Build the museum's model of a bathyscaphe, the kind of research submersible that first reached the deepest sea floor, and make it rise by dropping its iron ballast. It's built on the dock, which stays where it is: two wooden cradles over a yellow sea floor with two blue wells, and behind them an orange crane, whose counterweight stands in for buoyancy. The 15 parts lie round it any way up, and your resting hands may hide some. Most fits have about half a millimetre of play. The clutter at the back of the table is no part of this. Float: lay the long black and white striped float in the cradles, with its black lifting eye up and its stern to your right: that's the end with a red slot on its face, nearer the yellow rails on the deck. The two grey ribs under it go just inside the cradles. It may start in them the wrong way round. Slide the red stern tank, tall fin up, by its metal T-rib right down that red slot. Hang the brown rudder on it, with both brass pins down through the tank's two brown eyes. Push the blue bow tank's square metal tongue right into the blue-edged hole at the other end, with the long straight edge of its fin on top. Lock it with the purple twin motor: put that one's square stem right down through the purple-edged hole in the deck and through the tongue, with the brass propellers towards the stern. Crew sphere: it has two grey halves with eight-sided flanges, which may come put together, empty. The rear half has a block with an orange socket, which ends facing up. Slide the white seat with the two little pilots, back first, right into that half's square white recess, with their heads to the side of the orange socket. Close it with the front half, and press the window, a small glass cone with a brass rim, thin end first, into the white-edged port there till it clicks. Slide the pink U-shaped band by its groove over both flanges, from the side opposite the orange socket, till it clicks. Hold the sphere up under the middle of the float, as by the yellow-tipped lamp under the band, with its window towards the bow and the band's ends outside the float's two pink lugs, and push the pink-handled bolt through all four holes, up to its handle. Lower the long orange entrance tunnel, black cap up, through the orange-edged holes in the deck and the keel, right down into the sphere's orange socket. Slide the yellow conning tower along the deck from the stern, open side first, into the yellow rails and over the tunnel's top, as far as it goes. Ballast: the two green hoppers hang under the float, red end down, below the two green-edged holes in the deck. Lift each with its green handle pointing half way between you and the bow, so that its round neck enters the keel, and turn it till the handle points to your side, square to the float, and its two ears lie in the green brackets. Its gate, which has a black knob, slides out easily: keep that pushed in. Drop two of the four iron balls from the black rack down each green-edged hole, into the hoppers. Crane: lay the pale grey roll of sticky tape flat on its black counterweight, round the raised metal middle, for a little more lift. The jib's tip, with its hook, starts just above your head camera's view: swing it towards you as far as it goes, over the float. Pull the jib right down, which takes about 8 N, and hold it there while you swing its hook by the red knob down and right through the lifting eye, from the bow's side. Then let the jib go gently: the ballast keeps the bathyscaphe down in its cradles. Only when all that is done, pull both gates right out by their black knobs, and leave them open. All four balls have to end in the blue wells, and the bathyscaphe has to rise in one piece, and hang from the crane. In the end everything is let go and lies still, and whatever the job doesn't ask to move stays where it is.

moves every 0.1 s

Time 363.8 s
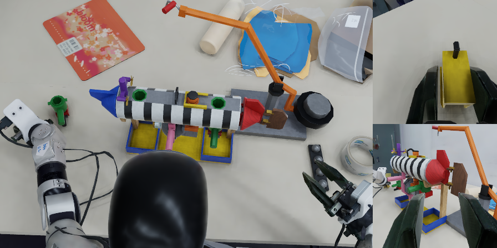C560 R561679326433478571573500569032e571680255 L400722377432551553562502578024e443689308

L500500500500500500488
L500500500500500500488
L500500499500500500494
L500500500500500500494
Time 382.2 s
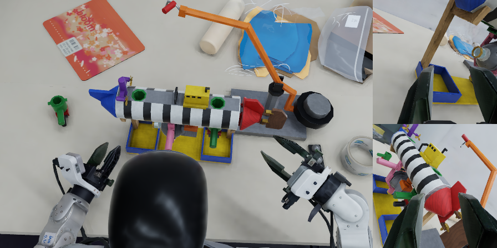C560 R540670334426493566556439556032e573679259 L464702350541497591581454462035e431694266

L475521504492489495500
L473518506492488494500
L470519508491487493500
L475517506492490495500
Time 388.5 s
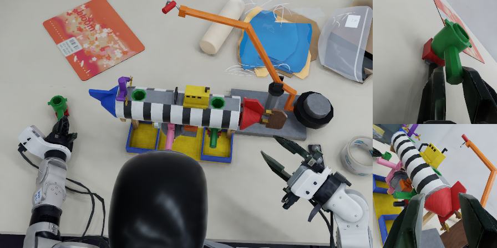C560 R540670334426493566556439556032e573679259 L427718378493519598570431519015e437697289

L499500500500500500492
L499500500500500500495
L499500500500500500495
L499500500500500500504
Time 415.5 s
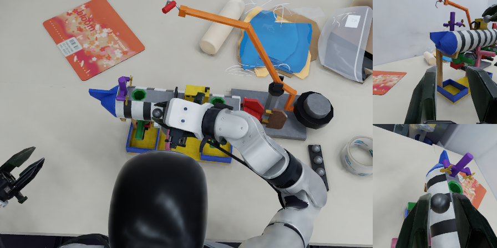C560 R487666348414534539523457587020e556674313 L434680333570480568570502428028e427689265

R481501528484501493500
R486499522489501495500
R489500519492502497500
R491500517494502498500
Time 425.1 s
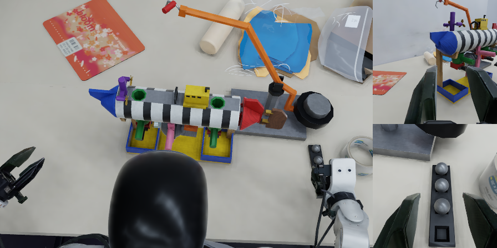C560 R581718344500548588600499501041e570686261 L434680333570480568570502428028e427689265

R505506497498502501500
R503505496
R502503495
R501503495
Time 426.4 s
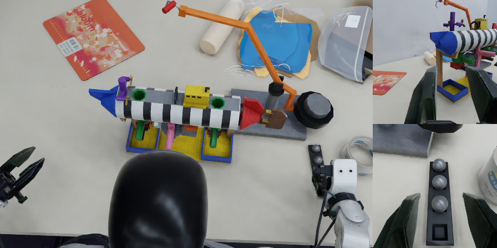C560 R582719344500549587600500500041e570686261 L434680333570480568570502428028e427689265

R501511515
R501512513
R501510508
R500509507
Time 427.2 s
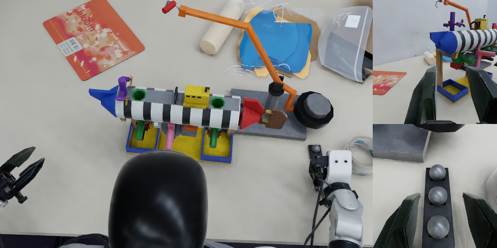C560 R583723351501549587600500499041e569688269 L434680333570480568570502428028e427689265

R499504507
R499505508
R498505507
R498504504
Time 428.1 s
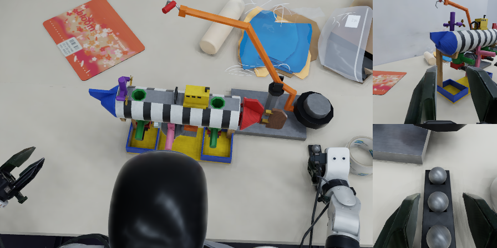C560 R583725354501549587600500499041e569689272 L434680333570480568570502428028e427689265

hold
hold
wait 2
R500500501499500500495
R500500501499500500495
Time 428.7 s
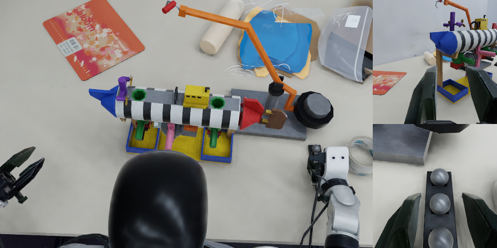C560 R582725354500549587600500500038e569689272 L434680333570480568570502428028e427689265

R501500500499500500492
R502500499500500500492
R501499499500500500492
R501499500500500500492
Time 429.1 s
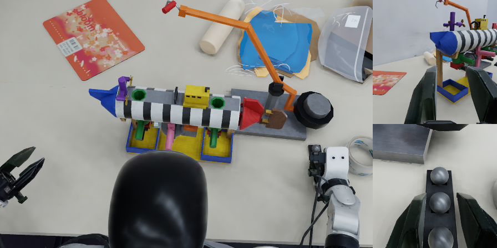C560 R582725354500550587600500500027e569689272 L434680333570480568570502428028e427689265

R501499500500500500492
R500499500500500500492
R500499500500500500492
R500500500500500500492
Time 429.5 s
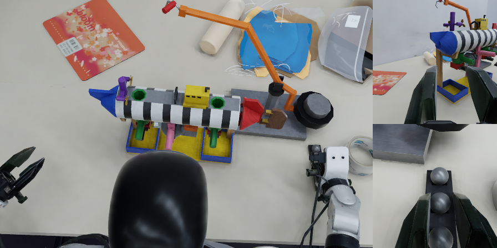C560 R582725354500550587600500500020e569689272 L434680333570480568570502428028e427689265

R500500500500500500495
R500500500500500500495
R500500500500500500506
hold
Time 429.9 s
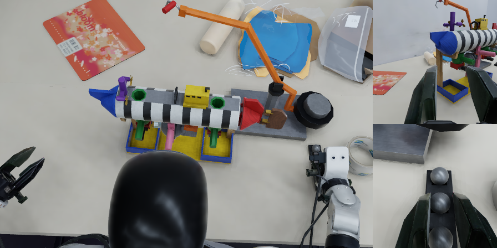C560 R582725354500550587600500500020e569689272 L434680333570480568570502428028e427689265

hold
hold
R500491500
R500482500
R488472495499497498500
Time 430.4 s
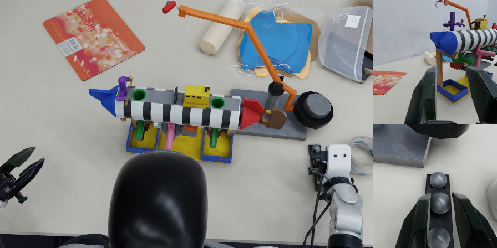C560 R582722353500551586600499501020e570687271 L434680333570480568570502428028e427689265

R477467491498494496500
R466470489498490496500
R463475489499490497500
R462480488499490498500
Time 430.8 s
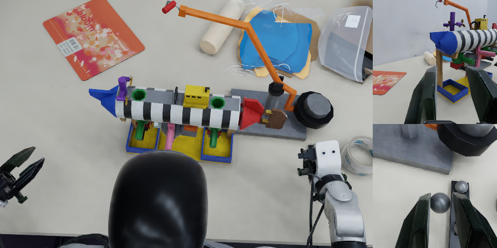C560 R571713349493554584599494512020e572683266 L434680333570480568570502428028e427689265

R475486492500493499500
R475487493501493501500
R472486492501493503500
R464484490501491503500
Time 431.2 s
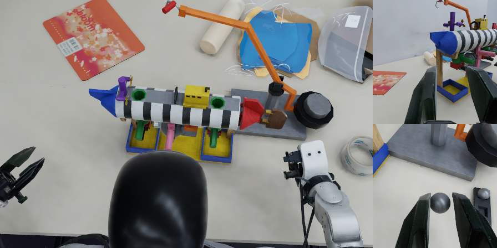C560 R561708346484553583598495522020e573682264 L434680333570480568570502428028e427689265

R476489493501494502500
R476489494502493503500
R472488494503492505500
R463485492504490506500
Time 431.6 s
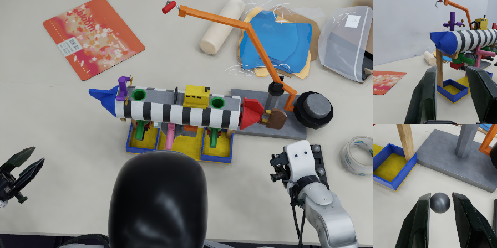C560 R551703344473549583595498532020e573682263 L434680333570480568570502428028e427689265

R475490495503493505500
R475490496503493505500
R470488496504492505500
R461484495506489506500
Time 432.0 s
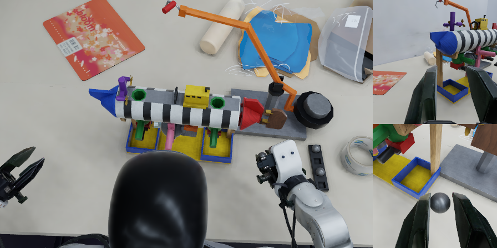C560 R540698343462543582591501541020e572682264 L434680333570480568570502428028e427689265

R474491496503493505500
R474490498503493504500
R469487499505491503500
R462484498506489503500
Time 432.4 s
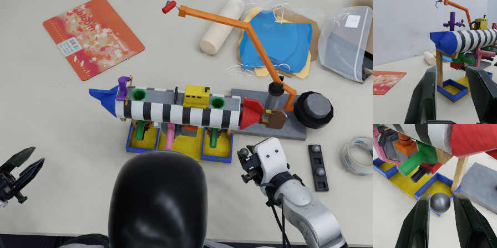C560 R530692342452536580586500551020e572684268 L434680333570480568570502428028e427689265

R475492497503493502500e503497510
R475491498502493501500e504495514
R470487500503492501500
R462482501505489501500
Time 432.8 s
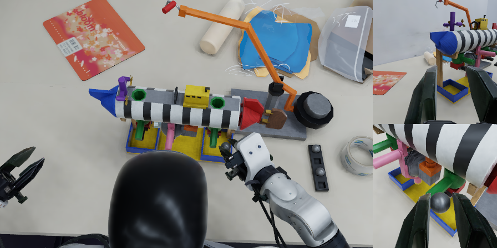C560 R520686343444530577580497560020e573683275 L434680333570480568570502428028e427689265

R476493499501493500500
R471490501501492497500
R460481504503489495500
R449475507503486491500
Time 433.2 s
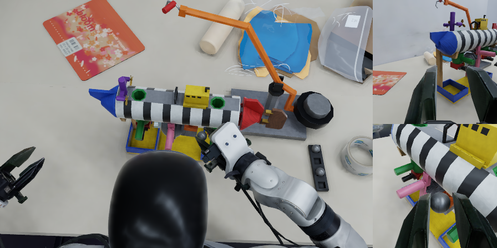C560 R509679344436526573573489568020e572681287 L434680333570480568570502428028e427689265

R450482509499487489500
R457489511496489488500
R464495513495492488500
R469495515495493488500
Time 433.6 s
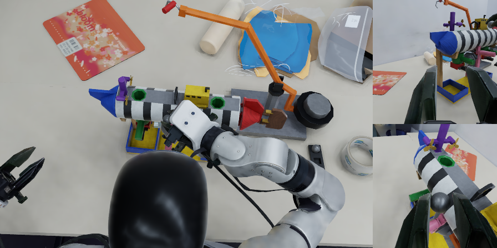C560 R491669348429534562557477579020e562669311 L434680333570480568570502428028e427689265

R480498511496496492500
R482499516496497493500
R480497519497497493500
R478492523498497493500
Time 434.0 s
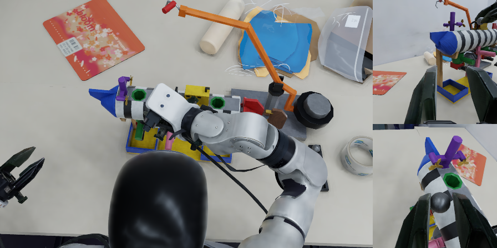C560 R484668351429542556550475583020e554663318 L434680333570480568570502428028e427689265

R484496521498498494500
R490498515498499496500
R493499514
R493499513499500500500
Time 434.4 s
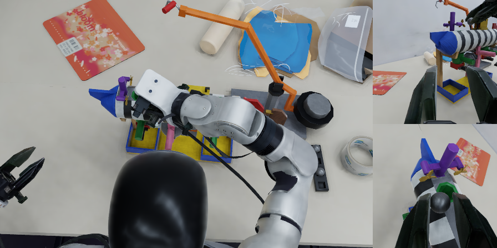C560 R481668357430549553547476585020e549658320 L434680333570480568570502428028e427689265

R493498514
R493496512
R493496511501500500500
R493496509
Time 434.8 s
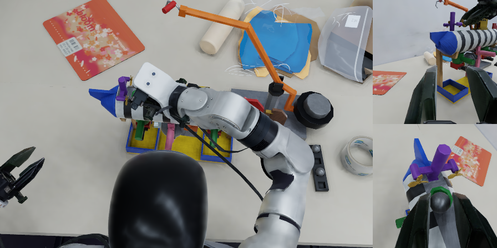C560 R480669360430550552547477585020e548658321 L434680333570480568570502428028e427689265

R494496509500500501500
R494496509
R494494507
R495494504
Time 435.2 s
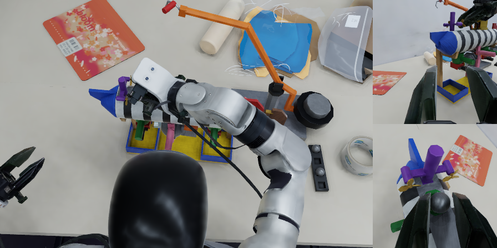C560 R479670363430550551548479585020e546657321 L434680333570480568570502428028e427689265

R495493502
R495493501
R496493501
R496493501
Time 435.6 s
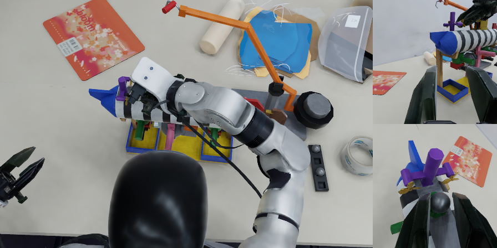C560 R478669363430550551547478585020e546657322 L434680333570480568570502428028e427689265

R497495501
R499497501
R499498500
hold
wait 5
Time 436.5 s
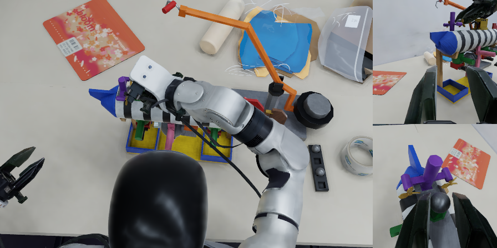C560 R478668363430549552547477585020e546657322 L434680333570480568570502428028e427689265

R500501500
R500503500
R500504500
R500505500500500499500
R500506500
R500507500
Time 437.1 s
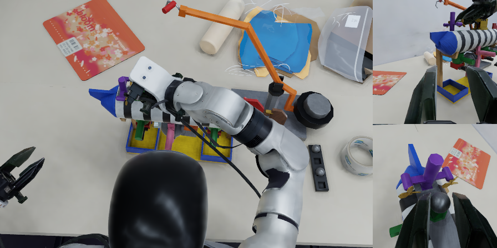C560 R478669363430549552547477585020e546657322 L434680333570480568570502428028e427689265

R500507500
R500507500
R500506500
R500504500
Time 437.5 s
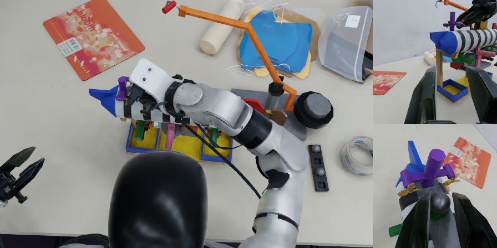C560 R478670363430549552547477585020e546658322 L434680333570480568570502428028e427689265

R500503500
R500503499
R500503499
R500502500
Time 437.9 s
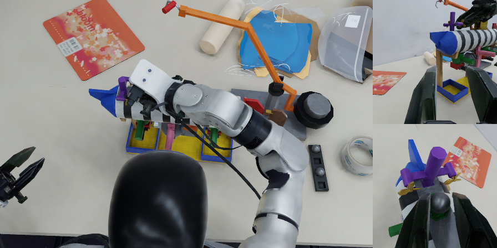C560 R478671363430549552547477585020e546658322 L434680333570480568570502428028e427689265

hold
hold
hold
hold
R500500500500501500514
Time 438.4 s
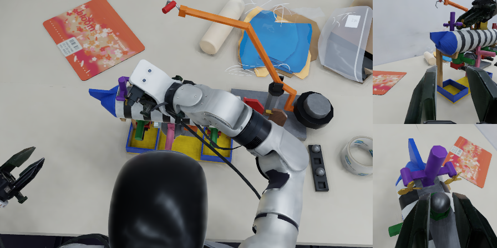C560 R478671363430549552547477585020e546658322 L434680333570480568570502428028e427689265

R500500500500501500508
hold
hold
hold
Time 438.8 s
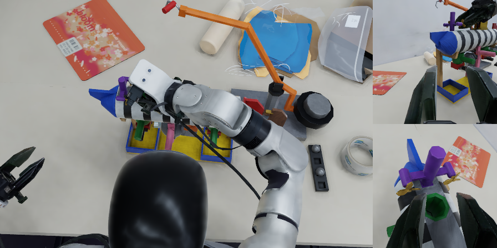C560 R478671363431549553548476585028e546658322 L434680333570480568570502428028e427689265

hold
hold
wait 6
R506490494
R512481488
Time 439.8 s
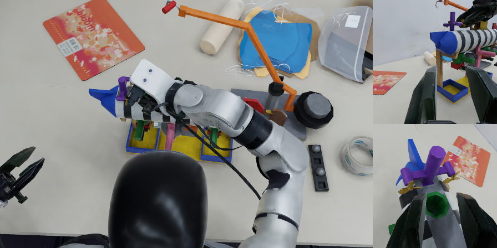C560 R478670363431549553548477585028e546658322 L434680333570480568570502428028e427689265

R519486477502502505500
R521496470504505511500
R519501468505505512500
R520501471504506511500
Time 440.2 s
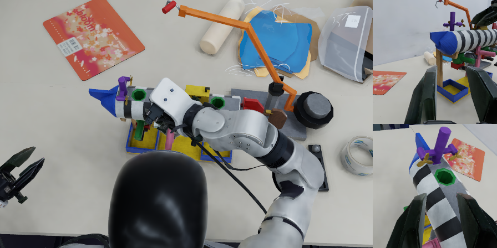C560 R485669354430542558555480581028e554665318 L434680333570480568570502428028e427689265

R524504475502507510500
R527508475499508511500
R517503483500505508500
R519505486498506506500
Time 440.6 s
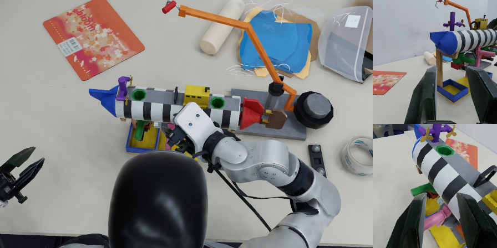C560 R495672346432534565565487575028e563675307 L434680333570480568570502428028e427689265

R525510488496509505500
R531516487494511505500
R531514488494512505500
R533515491494513504500
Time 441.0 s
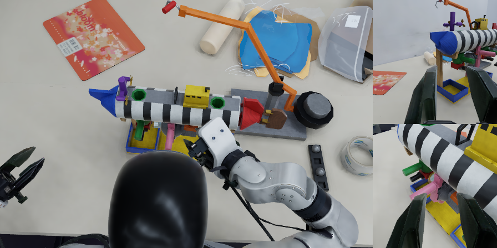C560 R506679342440536571576497565028e570679296 L434680333570480568570502428028e427689265

R529513493495512503500
R530514496495512502500e514498466
R532516497494513501500e513496465
R529514498495512500500
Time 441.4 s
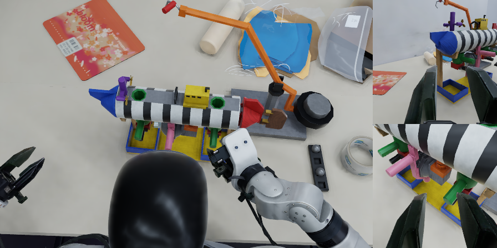C560 R516684340450541576585503553028e574680284 L434680333570480568570502428028e427689265

R529513500496513501514
R532516501495515499514
R528516501496513499508
R530516502497514499500
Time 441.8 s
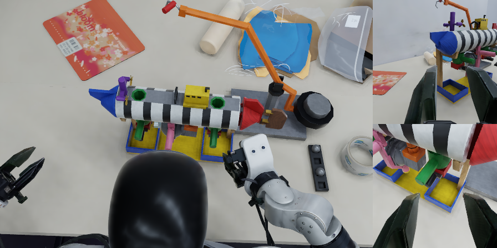C560 R527689340465545582593505537041e574681275 L434680333570480568570502428028e427689265

R534519503496516498500
R529517502496513498500e500499483
R530518503497514498500e499499485
R533520503497517498500
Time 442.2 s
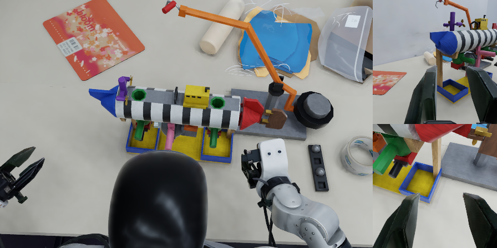C560 R538695341481549585598505519042e573682269 L434680333570480568570502428028e427689265

R527517503498514498500
R528519503498514498500
R532522503498515498500
R528521502498514498500
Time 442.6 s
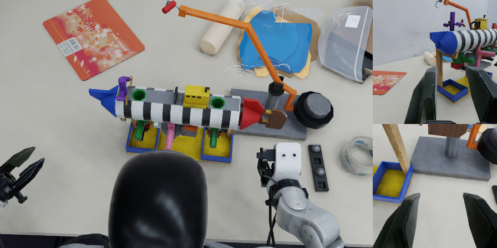C560 R549700344499549587600503500042e571685265 L434680333570480568570502428028e427689265

R528520503499513498500
R531522504499514498500
R530521504499514498500
R530522505499513498500
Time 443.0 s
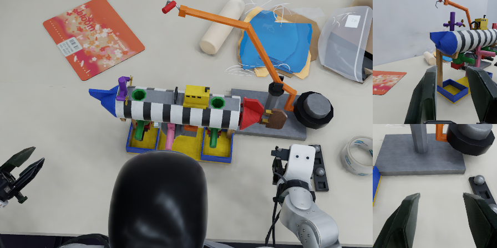C560 R560706346515549586598502482042e568688264 L434680333570480568570502428028e427689265

R530522506500512498500
R530523506500512498500
R521517504499508498500
R516514504499505499500
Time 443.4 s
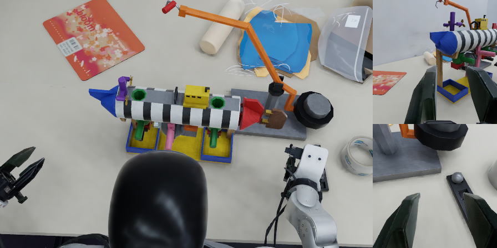C560 R570712349527548583595501468042e566691265 L434680333570480568570502428028e427689265

R514513503498503499500
R513513503498503499500
R511512502
R508510502499501499500
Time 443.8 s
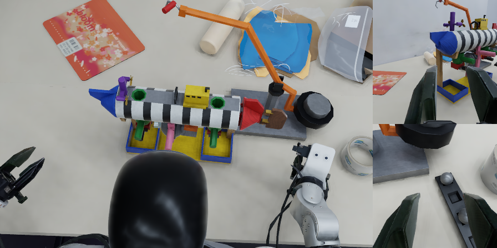C560 R576716350531549581593500464042e566691267 L434680333570480568570502428028e427689265

R506509501
R505507501499501499500
R504507501
R504506501499501499500
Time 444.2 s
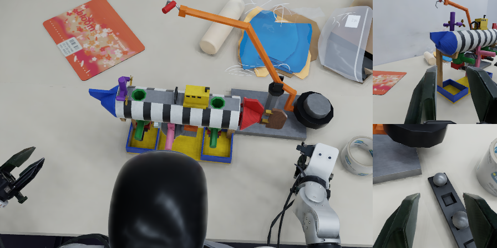C560 R578717351533549581592500462042e566692268 L434680333570480568570502428028e427689265

R504506500
R501505500
R499503499
R497502499
